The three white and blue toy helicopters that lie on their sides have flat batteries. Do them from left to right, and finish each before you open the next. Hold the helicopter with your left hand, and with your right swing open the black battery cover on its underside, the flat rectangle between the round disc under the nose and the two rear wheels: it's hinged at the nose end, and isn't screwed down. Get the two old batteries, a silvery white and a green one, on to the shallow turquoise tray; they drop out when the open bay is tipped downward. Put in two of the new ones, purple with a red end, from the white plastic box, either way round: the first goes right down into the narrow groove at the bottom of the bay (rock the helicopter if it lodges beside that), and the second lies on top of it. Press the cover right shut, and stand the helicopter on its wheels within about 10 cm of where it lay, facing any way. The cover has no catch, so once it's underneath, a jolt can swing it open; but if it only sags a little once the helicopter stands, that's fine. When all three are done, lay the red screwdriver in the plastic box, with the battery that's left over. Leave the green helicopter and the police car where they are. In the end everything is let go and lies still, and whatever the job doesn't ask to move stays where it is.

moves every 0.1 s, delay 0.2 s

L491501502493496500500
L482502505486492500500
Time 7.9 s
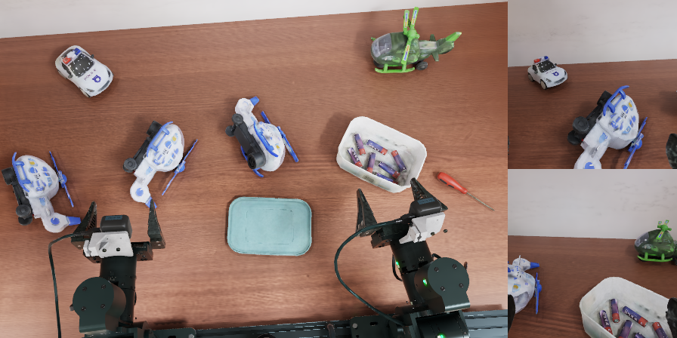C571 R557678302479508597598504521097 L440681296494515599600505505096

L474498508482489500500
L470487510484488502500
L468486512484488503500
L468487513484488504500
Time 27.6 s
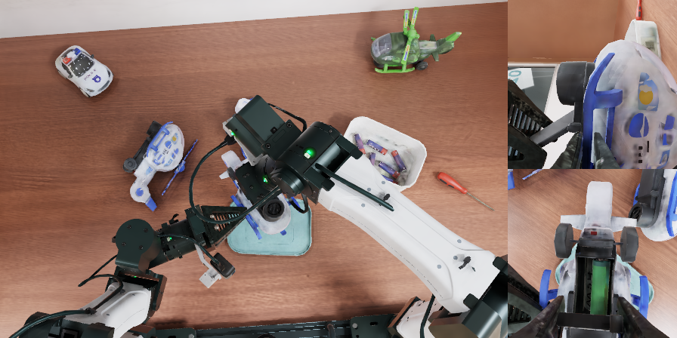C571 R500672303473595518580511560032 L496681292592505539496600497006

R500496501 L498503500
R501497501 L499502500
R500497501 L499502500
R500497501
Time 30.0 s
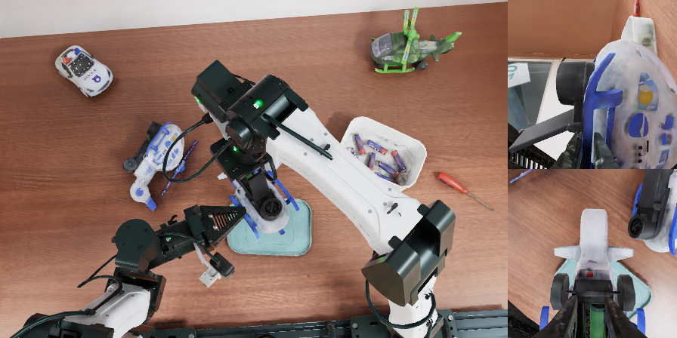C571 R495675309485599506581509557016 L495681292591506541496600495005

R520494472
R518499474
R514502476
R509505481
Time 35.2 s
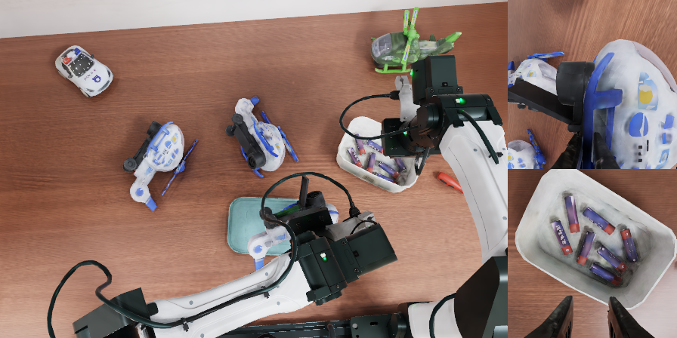C571 R567687325499598522600500503022 L524688292501583556538551423005

L503511504487476488495
L501510504486477487495
L500510504486477487495
L497509504486478487495
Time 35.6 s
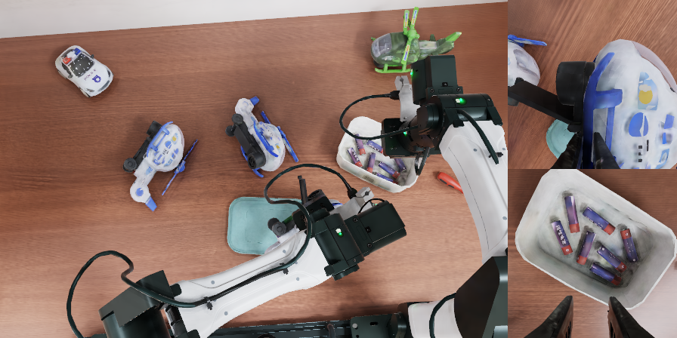C571 R567687325499598522600500503022 L527692294501590544560535428005

L497509504486479486495
L494508504486479485495
L494507504486480485495
L492507502487480484495
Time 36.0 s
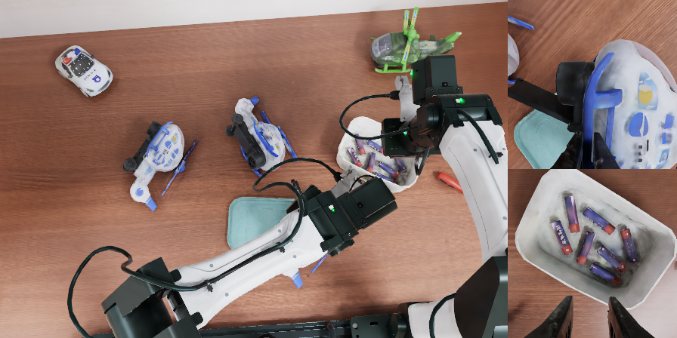C571 R567687325499598522600500503022 L526694296506594532577516439005

L489507499487481483495
L485506496487482482495
L484501495488483481495
L486498495489484480495
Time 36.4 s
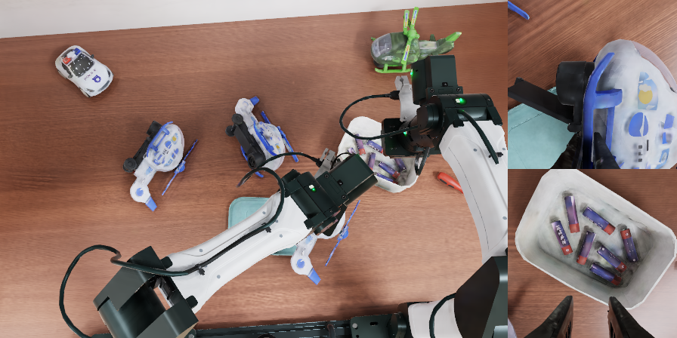C571 R567687325499598522600500503022 L525697299516596524589496454005

L488499493490486481495
L489500491490489484495
L489501490491490485495
L490500490492491484495
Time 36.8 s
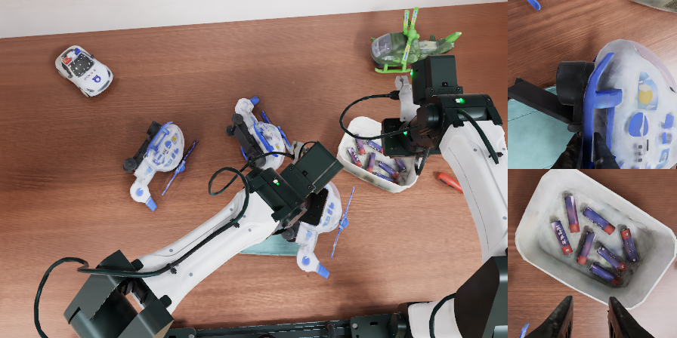C571 R567687325499598522600500503022 L521697301531593522592477469005

L490499490492491484495
L492499489493494488495
L495499489494497493495
L497499490495499496495
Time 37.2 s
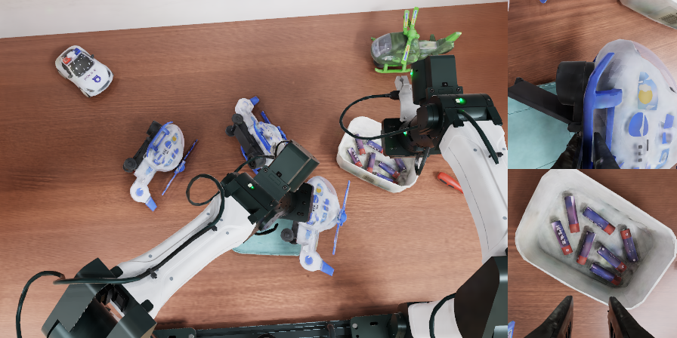C571 R567687325499598522600500503022 L519698301541588522590463478005

L497498491496499497495
L496498492497499497495
L496499493497499498495
L497499494498499498495
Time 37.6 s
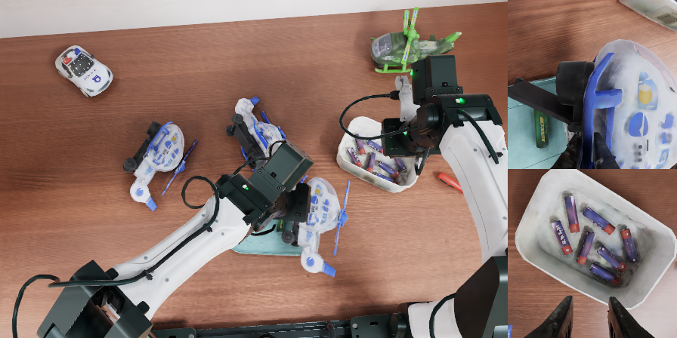C571 R567687325499598522600500503022 L519697300543588520589461479005

L498500496
L498501497
hold
hold
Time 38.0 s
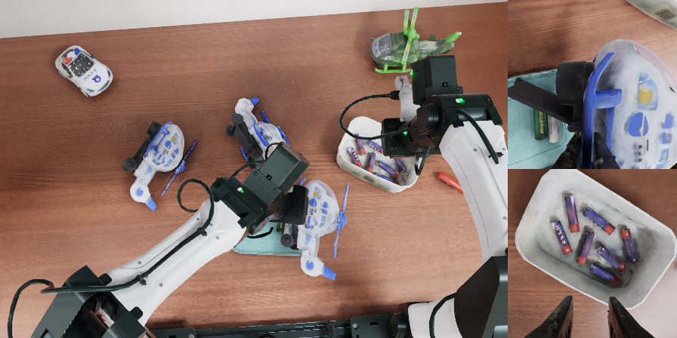C571 R567687325499598522600500503022 L519697299545587519589459480005

hold
L497500500499498495495
L495500501498496489495
L493500500497495487495
L494500498496496485495
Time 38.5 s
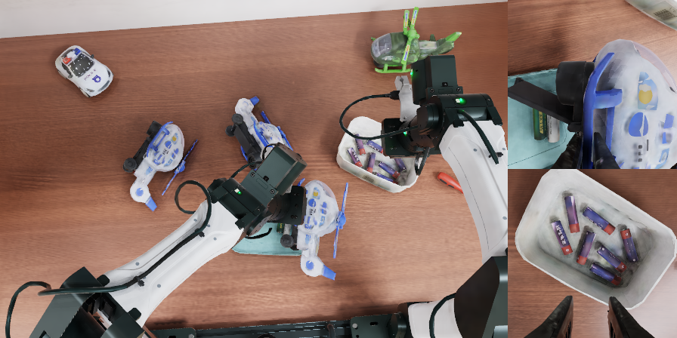C571 R567687325499598522600500503022 L517697299549585520587454482005

L496499496496497483495
L497499495496498484495
L500499494496500490495
L503499494496501495495
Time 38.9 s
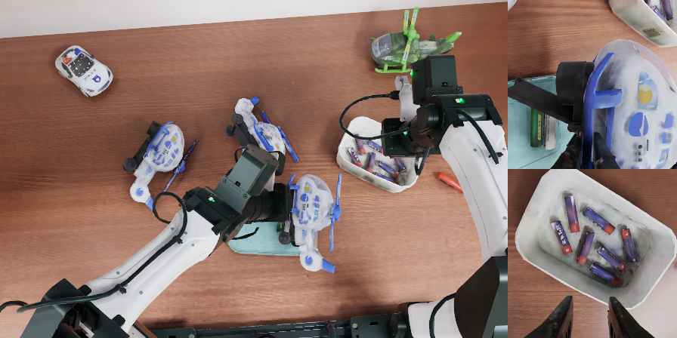C571 R567687325499598522600500503022 L514697300562575523579439488005

L504498496498502497495
L503499498
L503499499
L502500499
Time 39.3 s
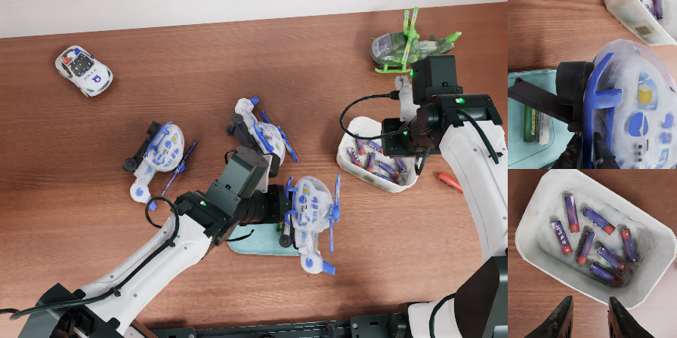C571 R567687325499598522600500503022 L515697299564574521577437489005

hold
hold
hold
hold
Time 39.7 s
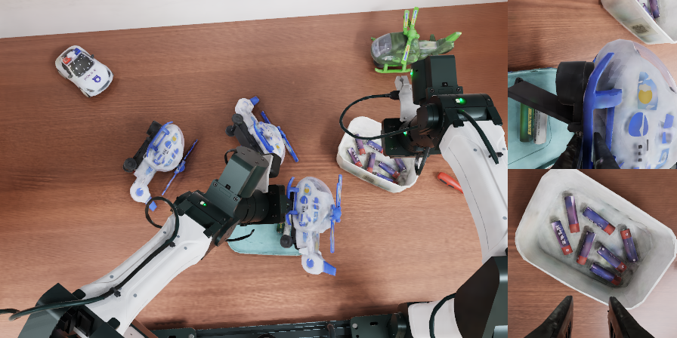C571 R567687325499598522600500503022 L515697299565573520576436489005

hold
R502504501498492501500 L498495501506504500495
R505509502496484502500 L496489501513509499495
R507512503495478503500 L495484501519512499495
R504511504496473504500 L495481501523515499495
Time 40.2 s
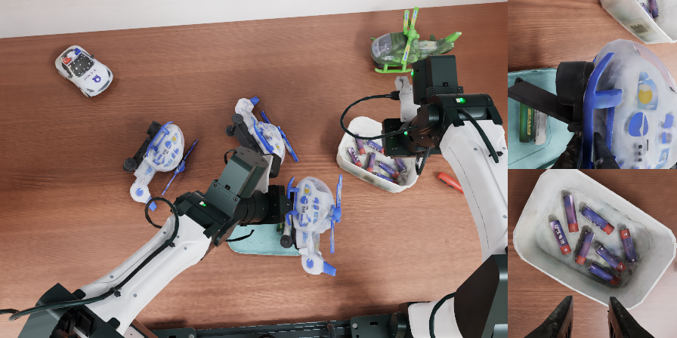C571 R569689325499598520600500506022 L515696299566572521575436486005

R502507505497471505500 L495482501524516501495
R501505507498469505500 L495485501524515502495
R502504508499469506500 L495487501525515503495
R502505508499469506500 L495487500526514504495
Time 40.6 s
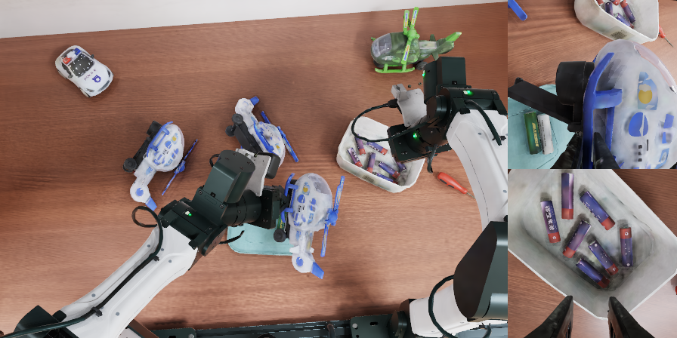C571 R572696325492599510595505529022 L513690300571565528570440462005

R503505508499469506500 L495488500526514504495
R503506508499469506500 L495489501526513505495
R502509508500470507500 L494490502526513506495
R502512508500471507500 L494490502526512506495
